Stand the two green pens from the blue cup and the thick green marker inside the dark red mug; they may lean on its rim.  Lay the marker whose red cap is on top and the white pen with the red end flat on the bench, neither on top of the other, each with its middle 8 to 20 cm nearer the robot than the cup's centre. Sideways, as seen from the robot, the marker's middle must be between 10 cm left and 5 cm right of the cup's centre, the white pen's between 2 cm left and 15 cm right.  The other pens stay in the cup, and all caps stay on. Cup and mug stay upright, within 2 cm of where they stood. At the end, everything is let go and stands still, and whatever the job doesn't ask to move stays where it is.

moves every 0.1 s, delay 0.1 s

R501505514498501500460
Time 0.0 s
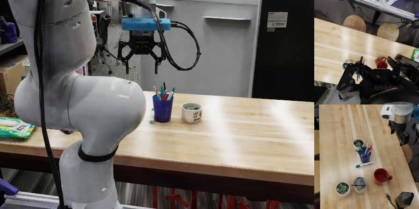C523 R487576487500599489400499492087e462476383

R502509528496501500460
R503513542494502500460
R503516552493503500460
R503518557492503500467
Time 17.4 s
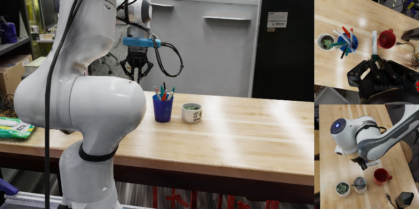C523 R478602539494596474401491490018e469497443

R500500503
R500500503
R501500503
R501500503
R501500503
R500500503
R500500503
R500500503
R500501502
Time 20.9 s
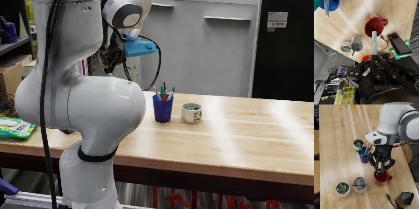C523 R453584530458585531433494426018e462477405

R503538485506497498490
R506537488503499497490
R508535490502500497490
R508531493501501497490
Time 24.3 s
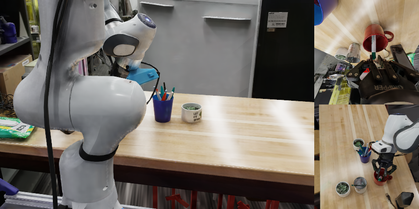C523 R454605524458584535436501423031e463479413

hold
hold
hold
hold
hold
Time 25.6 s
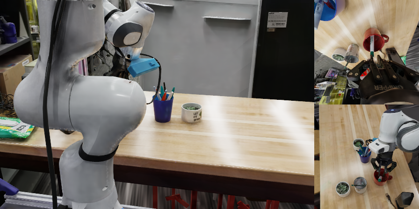C523 R457600522463591520446496416022e464479411

R542481522484485490500
R544491529483484490500
R533499527487489493500
R532502531487488493500
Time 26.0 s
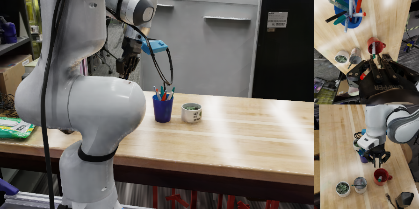C523 R470592526474597498460488409022e467482418

R534501531486487492500
R527499526488489494500
R531496530488489494500
R534496531486487493500
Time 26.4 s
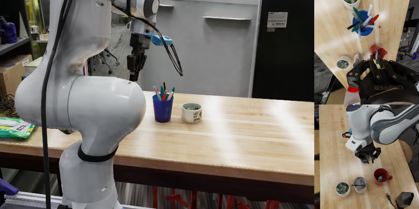C523 R477593531482597486468480407022e469487429

R528496527489489494500
R529497530488488494500
R529498529488487495500
R526497527489487495500
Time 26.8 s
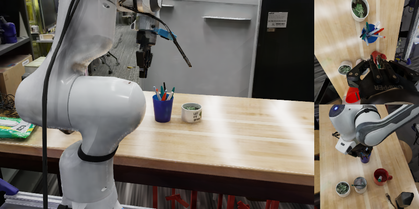C523 R488591536494595471475470408022e471496442

R524500526489487495500
R521502523490487496500
R518503521491488496500
R515503519492489497500
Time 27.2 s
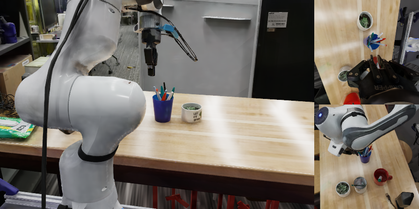C523 R495591541504592461482462409022e473506451

R511502516494491498500
R507503512495492499500
R506504508495492500500
R505505505495492499500
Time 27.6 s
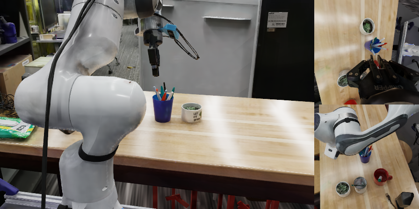C523 R498592543509590457485458410022e473513457

R505506504495492499500
R505506503495492499500
R502504503496494500500
R501502504497495501500
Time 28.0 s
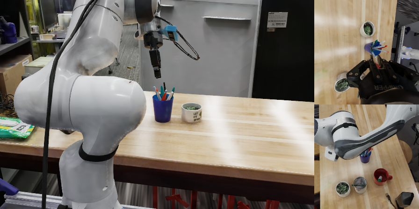C523 R500594543514587453487454412022e472517459

R500500504498496502500
R499499504499496503500
R499499504499496503500
R498500503499497503500
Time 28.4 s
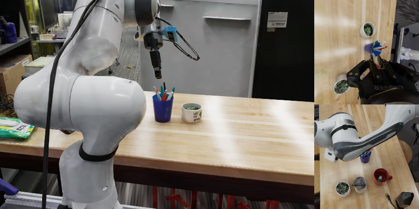C523 R501594543515587452488454412022e472519460

R498500503499497502500
R497502502
R497502502
R498501501
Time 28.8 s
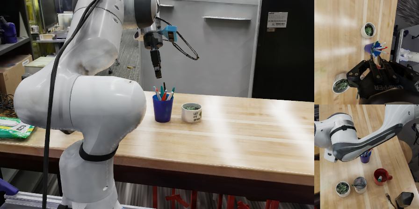C523 R501594544516586452491453412022e472520461

hold
hold
hold
hold
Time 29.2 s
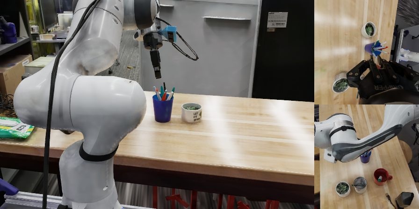C523 R500594544515586452492453412022e472521461

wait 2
R503505496500499501500
R506511492500497501500
R508517489500495502500
R509521487501495501500
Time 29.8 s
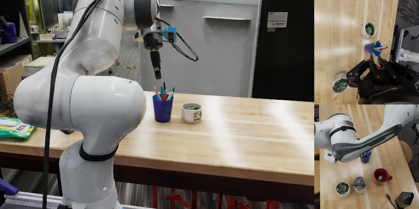C523 R501596543515586451493452413022e472520461

R509519487501495501500
R507512488501496500500
R505508489502497500500
R505506490502497499500
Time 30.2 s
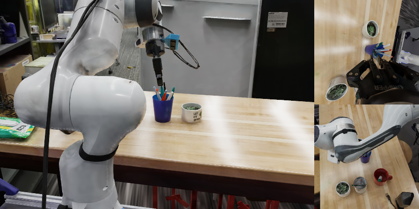C523 R503602541514586451496451413022e472519460

R504506491502498499500
R504507491502498499500
R504506492502498499500
R505506492502498499500
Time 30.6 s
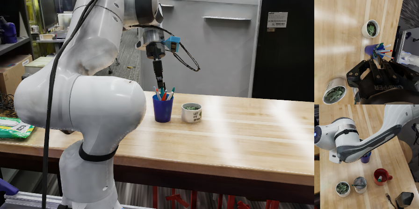C523 R503603539514586451497451413022e473517459

R504506492502498499500
R504504493502498499500
R503502495502498499500
R503500496502498498495
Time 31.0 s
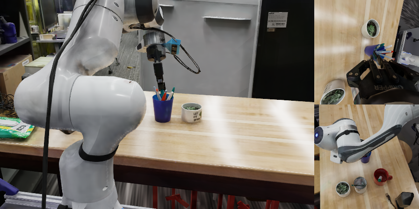C523 R503605538514586451497451413022e473516459

R503499497502498498495
R503499497503498498500
R503500497502498498500
R502500495
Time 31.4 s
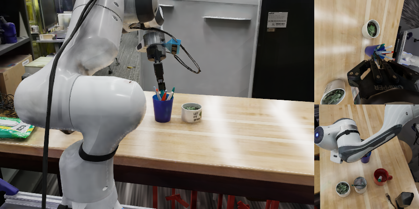C523 R504605539515587453497452412017e473515458

R500501494
R499504495
R498505496
R499504498
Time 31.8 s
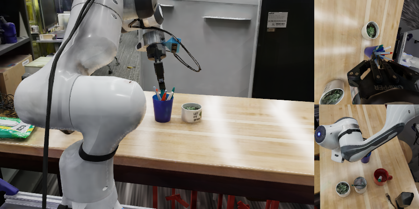C523 R504604537516587453498452412017e472513457

R500502500
R500500501501501500483
R501499502501501500483
R500499502501501500486
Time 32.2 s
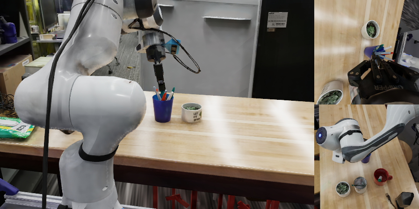C523 R504605537516587453498452412011e472513457

R500499501500501500491
R499500501500501500491
R499500501500501500491
hold
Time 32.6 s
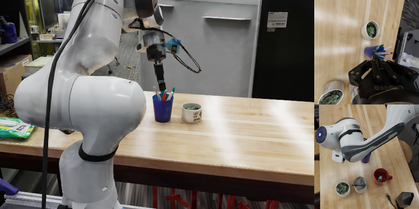C523 R504605537516587453498453412009e473513457

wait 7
R499497502
R498494504
R497485508
R495478510
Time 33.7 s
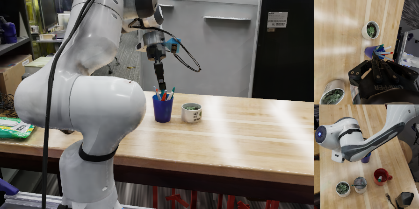C523 R504604538516587454497453412009e473513457

R493469514
R492463517500499501491
R493455516503499503491
R494448514507499504491
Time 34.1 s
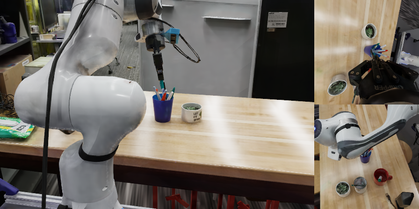C523 R503594541516588455496455411009e472513457

R496440508510498505491
R497433502513498507491
R498435497513498507491
R498442494512498507491
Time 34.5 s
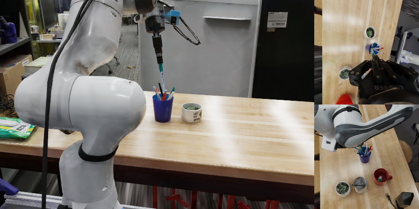C523 R502577546513593465497465406009e473509454

R498466493508498505491
R497487494504497503491
R497503495501497502491
R497510497500497502491
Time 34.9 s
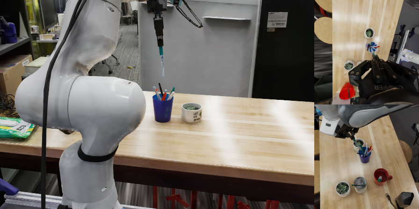C523 R502563545510596473498473404009e473501447

R498509498500497502491
R499506499500497502491
R499503498
hold
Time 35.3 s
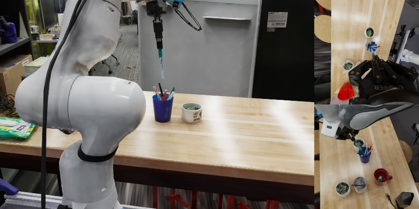C523 R502566545509596472500472404009e473501447

hold
R500498499
hold
hold
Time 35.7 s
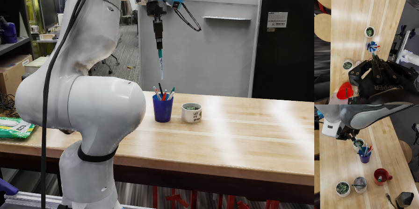C523 R502565544508596473501473404009e473500446

hold
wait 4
R491502496502505499491
R481502491504509498491
R468503483506515497491
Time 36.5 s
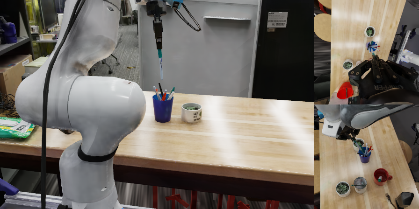C523 R501566544508596474500474404009e473499445

R458501475507519496491
R462499474506517496491
R461499471507517496491
R460501470507519496491
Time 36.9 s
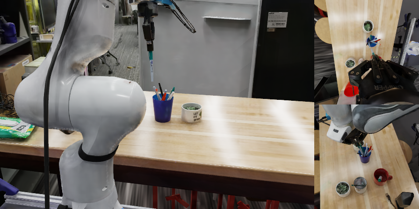C523 R492567541507597479485480403009e469492438

R466502473506517496491
R464504471507518496491
R462505471508519496491
R467504474507516497491
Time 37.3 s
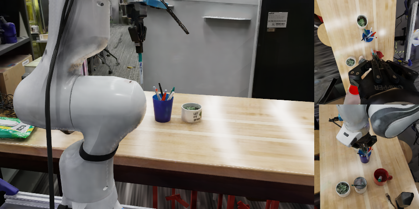C523 R480568535506599485467488407009e466485426

R465506472507517496491
R464508471508519496491
R470507475507517496491
R468509473507517496491
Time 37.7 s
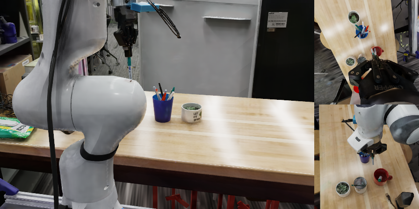C523 R472570529507599490454494412009e463481418

R466510472508519496491
R472508476507516496491
R470510474507517496491
R469512473508518495491
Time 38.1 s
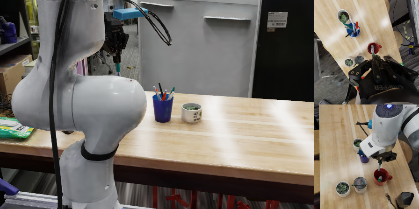C523 R461574522508600495438501421009e461478409

R476509478507514496491
R481517481506511496491
R487524485505509496491
R494534491504507496491
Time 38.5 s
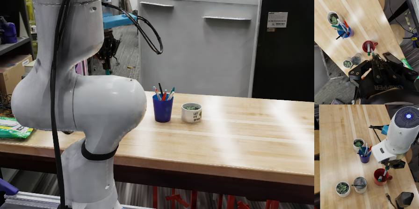C523 R454578517508600499429505429009e460477403

R498538495502504496491
R500533498501502496491
R500529502501501497491
R500524504501501497491
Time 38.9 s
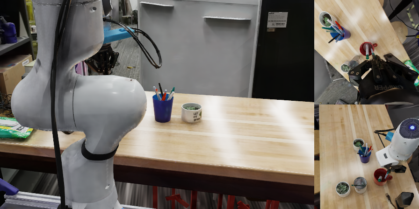C523 R454589514509600501426507433009e460477403

R500521505501501497491
R500517505500500497491
R500514505500500497491
R500511505500500497491
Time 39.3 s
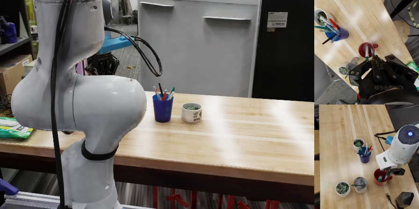C523 R454595514509600501426507433009e460478406

R501510506501500497491
R501510505501500497491
R501510505501500497491
R501509505
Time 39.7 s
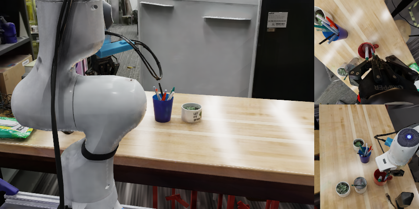C523 R454598514509600501426508433009e460478408

R501506505
R501503505
R501501505
R501500505
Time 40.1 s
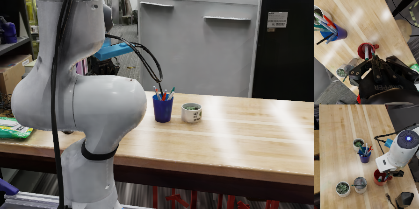C523 R454600514510599501426508433009e460478409

R500500505
R499500504
R498500504
R497500504
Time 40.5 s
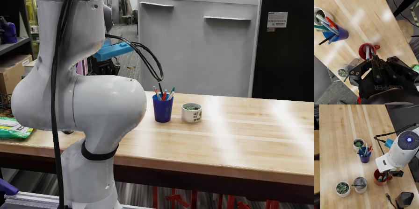C523 R454600514512599502426510433009e460478409

R498499503
hold
hold
hold
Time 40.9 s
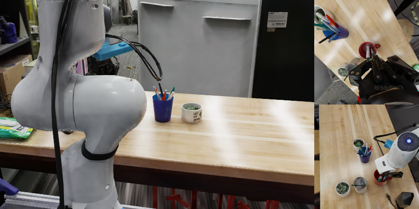C523 R454600515512599502427510433009e460479410

hold
R501500498
R501500498
R501500498
R501500498
R501500498
R501500498
R501500498
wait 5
R500499500500500500516
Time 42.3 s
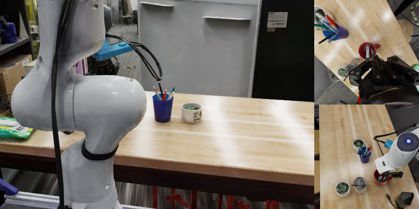C523 R454600515512599502427510433009e460479410

R500499500500500500516
R500499500500500500516
R500499500500500500506
hold
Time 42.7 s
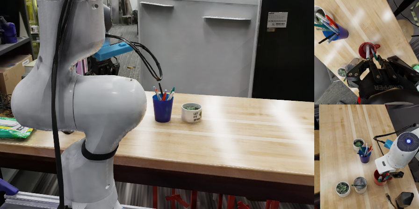C523 R454600515512599501427510433025e460479410

hold
hold
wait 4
R500487500499502502500
R499474499498504504500
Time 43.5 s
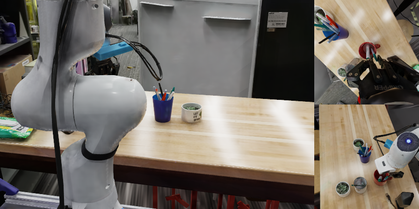C523 R454600515512599501426510433024e460478410

R508465502497507507500
R516461505496509509500
R530472509496508510500
R539485513496507510500
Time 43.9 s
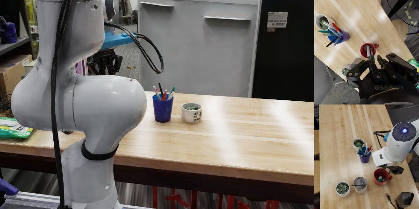C523 R458589516506600497420503440024e461478408

R539496514496506509500
R540503516496506509500
R539507518496506509500
R538507520496506509500
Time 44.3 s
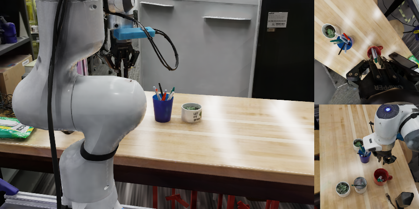C523 R471587518499600493416495446024e464479410

R540507521496506509500
R542506522496506509500
R541506522497505509500
R542506523497505509500
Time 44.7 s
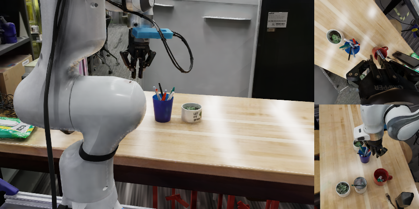C523 R484587522491599490413488453024e467481417

R542507523497506509500
R541507523497506509500
R542507524497506509500
R544507524497506509500
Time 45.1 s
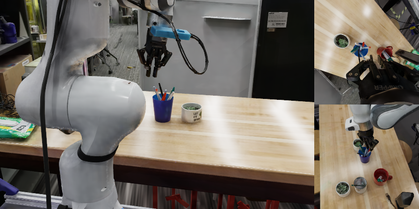C523 R497587525484598488411480460024e472485425

R543507524497506509500
R540509523497505508500
R535510522498505508500
R528511520498504507500
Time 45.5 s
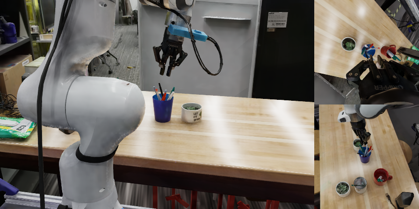C523 R508587528477596485410474466024e477489432

R523511518499503506500
R519510516499502505500
R514509514500501504500
R510511512500501504500
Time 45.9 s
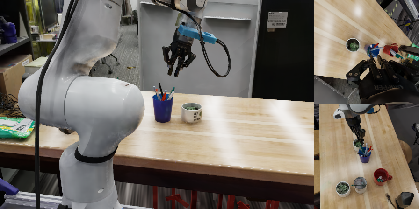C523 R515588531473595484410469470024e481494437

R508513510501502504500
R507514508500502505500
R508515506500503505500
R508515506500503505500
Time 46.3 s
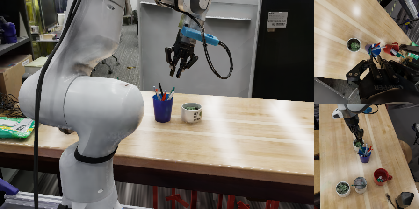C523 R516590532470594483410467472024e483497440

R507514506501502504500
R505511506501501503500
R504509507
R503507507
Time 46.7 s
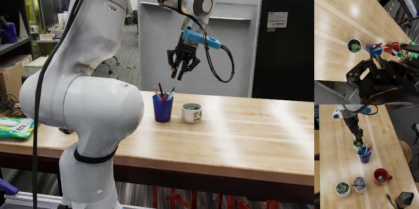C523 R517592532468593483410465474024e484498441

R502506506
R502507506
R503506505
R503505504
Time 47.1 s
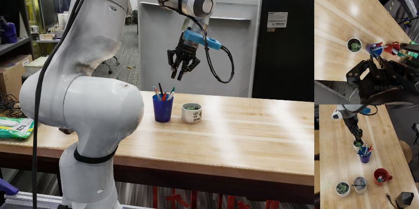C523 R517592533467593484410464474024e484499441

R502503502
hold
hold
R499498500
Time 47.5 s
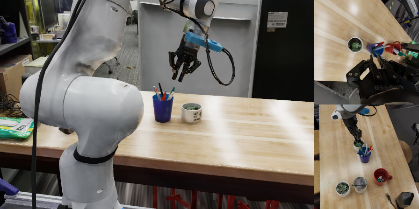C523 R518594533467593484411463474024e485500442

hold
hold
hold
hold
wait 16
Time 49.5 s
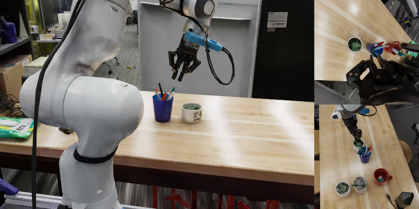C523 R518593533467593484411463473024e485499442

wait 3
R500506497
R498512494
R497519492
R496522493
R496521495
